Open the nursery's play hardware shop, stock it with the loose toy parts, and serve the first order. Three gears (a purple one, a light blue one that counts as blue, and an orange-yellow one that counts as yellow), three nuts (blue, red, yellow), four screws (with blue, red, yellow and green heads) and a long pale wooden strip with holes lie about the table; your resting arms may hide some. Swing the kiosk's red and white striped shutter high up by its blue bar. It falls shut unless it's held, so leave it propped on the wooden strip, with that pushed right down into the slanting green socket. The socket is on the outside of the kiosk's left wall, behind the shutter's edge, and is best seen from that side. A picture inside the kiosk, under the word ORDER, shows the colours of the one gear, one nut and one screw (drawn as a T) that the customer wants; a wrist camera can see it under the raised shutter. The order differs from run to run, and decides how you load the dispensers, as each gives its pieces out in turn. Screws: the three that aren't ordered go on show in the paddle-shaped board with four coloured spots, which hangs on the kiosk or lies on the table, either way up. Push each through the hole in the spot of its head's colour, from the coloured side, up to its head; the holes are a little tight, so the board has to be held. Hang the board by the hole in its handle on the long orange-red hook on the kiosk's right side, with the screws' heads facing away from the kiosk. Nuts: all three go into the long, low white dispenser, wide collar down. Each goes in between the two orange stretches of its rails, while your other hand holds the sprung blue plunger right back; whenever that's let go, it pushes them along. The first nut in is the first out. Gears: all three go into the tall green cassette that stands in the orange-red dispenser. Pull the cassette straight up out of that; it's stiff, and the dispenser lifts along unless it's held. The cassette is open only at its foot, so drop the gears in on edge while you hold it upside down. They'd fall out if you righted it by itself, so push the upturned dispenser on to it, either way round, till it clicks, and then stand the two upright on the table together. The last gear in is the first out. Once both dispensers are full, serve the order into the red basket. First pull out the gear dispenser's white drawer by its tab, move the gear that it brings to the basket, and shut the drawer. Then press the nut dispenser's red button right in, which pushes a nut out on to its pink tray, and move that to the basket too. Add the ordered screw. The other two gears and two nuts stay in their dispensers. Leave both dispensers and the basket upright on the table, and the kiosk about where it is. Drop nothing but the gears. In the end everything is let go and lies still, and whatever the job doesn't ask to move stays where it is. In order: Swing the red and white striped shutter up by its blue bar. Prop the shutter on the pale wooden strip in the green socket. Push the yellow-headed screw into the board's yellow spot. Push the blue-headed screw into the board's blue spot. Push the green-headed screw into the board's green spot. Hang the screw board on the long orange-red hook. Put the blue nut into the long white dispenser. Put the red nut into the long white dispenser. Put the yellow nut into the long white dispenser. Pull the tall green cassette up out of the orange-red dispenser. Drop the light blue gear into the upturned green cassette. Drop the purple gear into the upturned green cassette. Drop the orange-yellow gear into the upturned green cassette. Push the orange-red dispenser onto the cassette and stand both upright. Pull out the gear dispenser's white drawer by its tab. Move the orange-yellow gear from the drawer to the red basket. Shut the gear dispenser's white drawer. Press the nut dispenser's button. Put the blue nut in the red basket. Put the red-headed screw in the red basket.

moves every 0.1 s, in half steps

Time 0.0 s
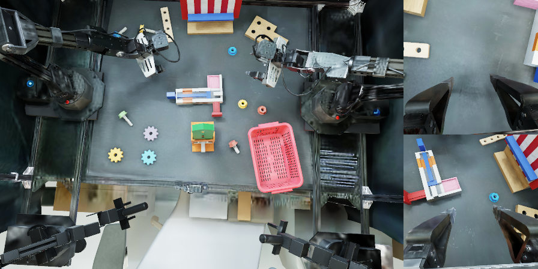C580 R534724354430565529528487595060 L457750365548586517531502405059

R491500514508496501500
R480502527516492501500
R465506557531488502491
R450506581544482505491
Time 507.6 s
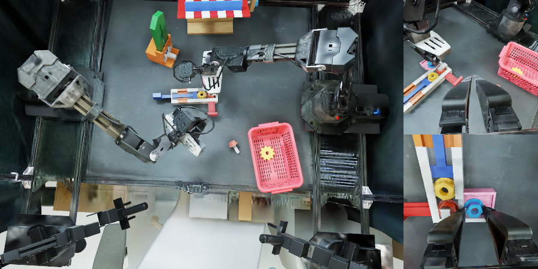C580 R502753347489599500492499600025 L499719303571544555566485427000

R500502500500500500487
R502500499499500498488
R502500499499500498488
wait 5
R500492500
R500482500
R502464496
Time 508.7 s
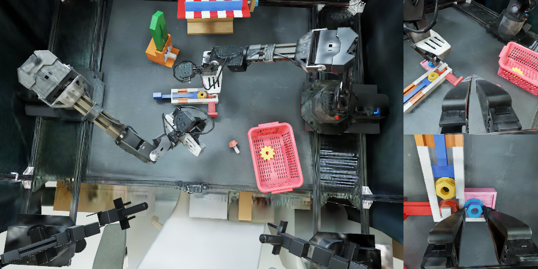C580 R503753346491600499493500600025 L499719303571544555566485427000

R503444490501498502490
R512422469501494504490
R521414448500490507490
R545422418499486508490
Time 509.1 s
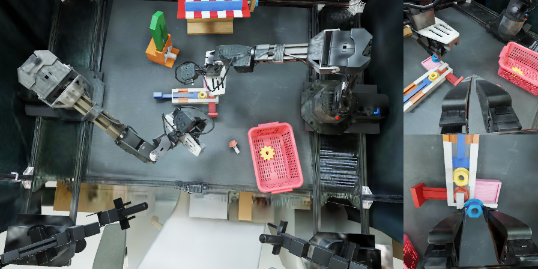C580 R505743342491600498490501599025 L499719303571544555566485427000

R562430398496482508490
R580442392495480506490
R590446393495480506490
R600456400495480506490
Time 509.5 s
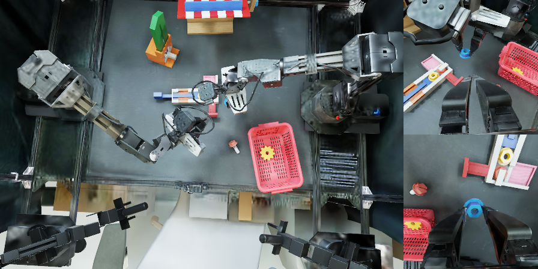C580 R520732321488599493476504597025 L499719303571544555566485427000

R608462407494478505490
R617474415494478502490
R621482422494478502490
R609496419492474503490
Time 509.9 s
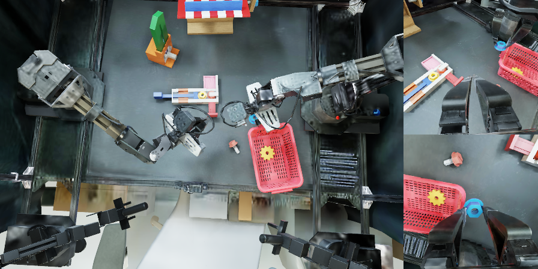C580 R538727307487598488464507593025 L499719303571544555566485427000

R594508412490470503490
R569522393488466501490
R552528378488462501490
R545534371490462500490
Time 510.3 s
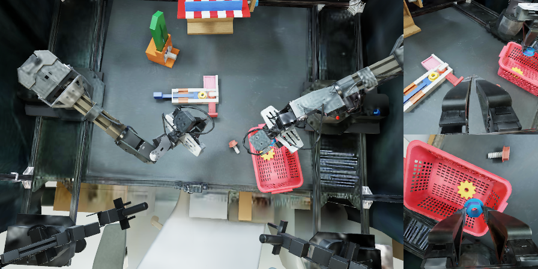C580 R552729285489597477443513581025 L499719303571544555566485427000

R548540372489462498490
R544552397492470496490
R536560420493478497490
R520574453497488500490
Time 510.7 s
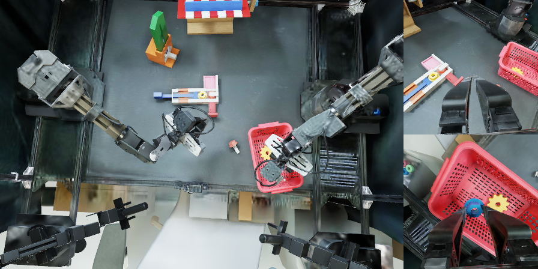C580 R559737267496596471430518569025 L499719303571544555566485427000

R507582473
R502582489
R498576494
R500560497
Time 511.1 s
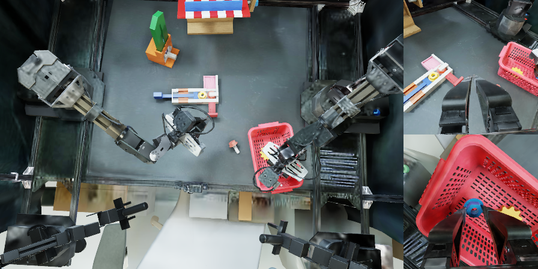C580 R559750264496595470429518568025 L499719303571544555566485427000

R502544499
R503526500
R501516502
R500508503
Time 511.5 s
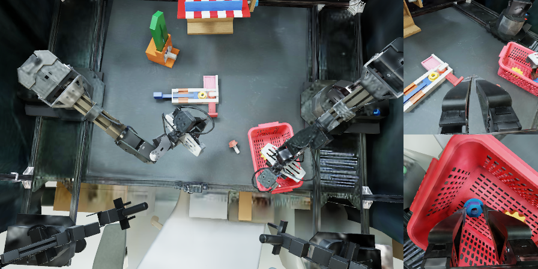C580 R559753264496595470429518568025 L499719303571544555566485427000

R502508503
R501508504
R501506504
R501506504
R501508504
R501506504
R501506504
R501506504
R501506502
R501506504
R502506503
R501506502
R500506503
R501504502
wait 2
R500504503
R500504503
R501504502
R501504502
hold
R501504502500500500514 L497482502499500498500
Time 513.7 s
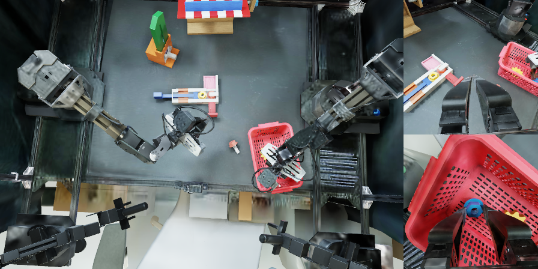C580 R559754264496595470429518568026 L499719303571544555566484427000

R501504502500500500509 L493464507495498494500
R501502502500500500505 L480422517491500487500
L470394524487500482500
L461378531482500479500
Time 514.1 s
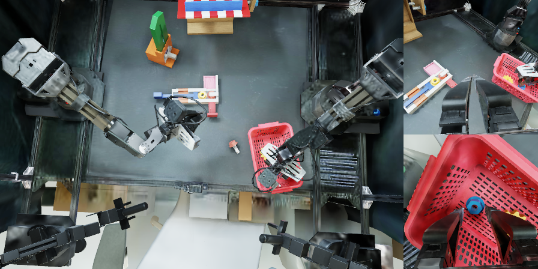C580 R560754264496595470429518568034 L496705306574541553565474429000

L457380536482500479500
R498488501 L462408530487500482500
R498474501 L472440523492500489500
R498442504 L484476512
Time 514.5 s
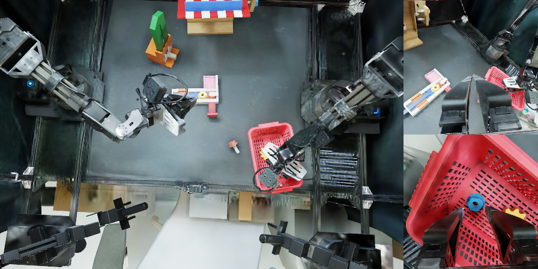C580 R561752265497596471429518568034 L490688311579537549561461431000

R495416504 L494494505
R484400505498506501500 L498504501
R474398509499512498500 L502508499
R453416517501530494500 L502506499
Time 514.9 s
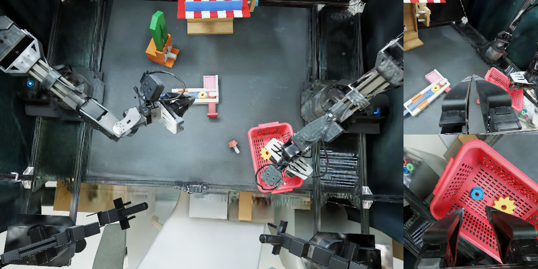C580 R560739266498596471430519569034 L489687311579537549561460432000

R435434523503544490500 L502506499
R417460533504560485500 L502506499
R408476540504566482500 L502506499
R404486548506570481500 L502506499
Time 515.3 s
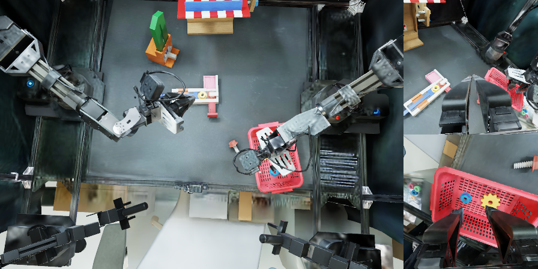C580 R547731272498597476463522590034 L489687311579537549561460432000

R404488552506572481500 L502506499
R409492559506572481505 L502508499
R411494565506570481505 L502508499
R414492572506572481505 L502506499
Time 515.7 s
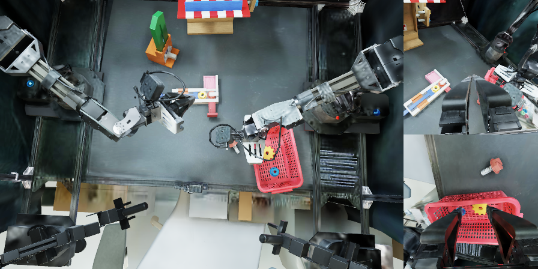C580 R534731282501598480508520598038 L489687311579537549561460432000

R418496577506572481500 L502504499
R427502570506572481500 L502506499
R439510559506572481500 L502506499
R460528534506570481500 L502506499
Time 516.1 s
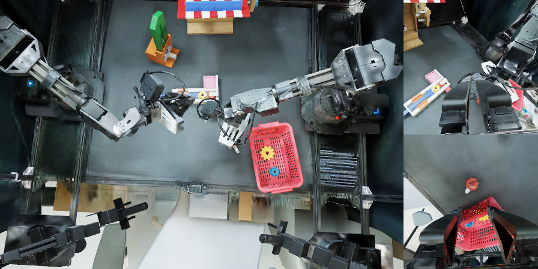C580 R524734293507598482553512584039 L489687311579537549561460432000

R475540513507568483500 L502506499
R488550494507560485500 L502506499
R494554485506552488500 L502506499
R499552486506534491500 L502504499
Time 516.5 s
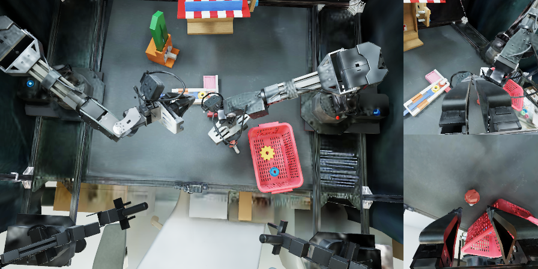C580 R522743292510598483580502560039 L489687311579537549561460432000

R503548488503520493500 L502506499
R504532492500510497500 L502506499
R503522498 L502506499
R500510497 L502506499
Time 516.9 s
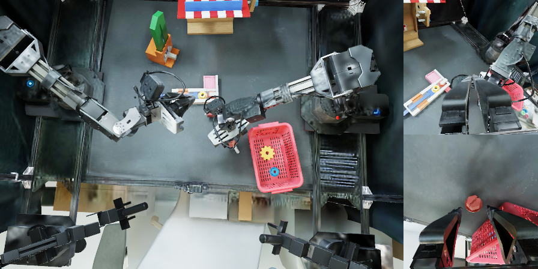C580 R522749291511598483584500555039 L489687311579537549561460432000

L502506499
L502506499
hold
hold
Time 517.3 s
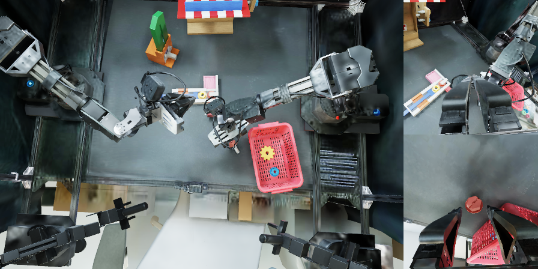C580 R522750291511598483584500555039 L490688311579537549561461431000

hold
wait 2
R500502500
R500508500
R502520499
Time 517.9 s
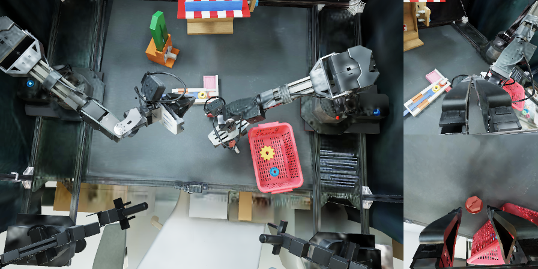C580 R522750290511598483584500554039 L490688311579537549562461431000

R503530498
R503528498
R502524499
R499512498
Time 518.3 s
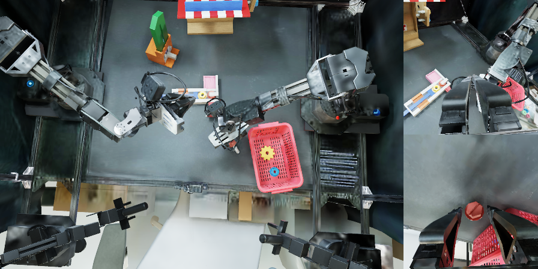C580 R523754290510598484584500554039 L490688311579537549562461431000

R500508500
R502504499
R502504499
R500504500500498500473
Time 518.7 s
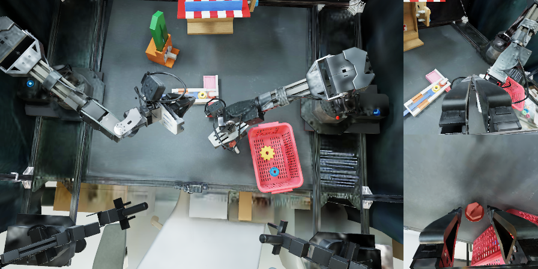C580 R523755290510598484584500554034 L490688311579537549562461431000

R502504499500498500473
R500504500502498499484
R500502500500498500490
R502504499500498500490
R500502500500498500490
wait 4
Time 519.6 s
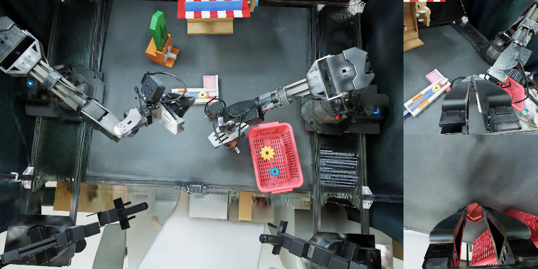C580 R523755290510598484584500554023 L490688311579537549562461431000

hold
hold
R499492498
R502484499
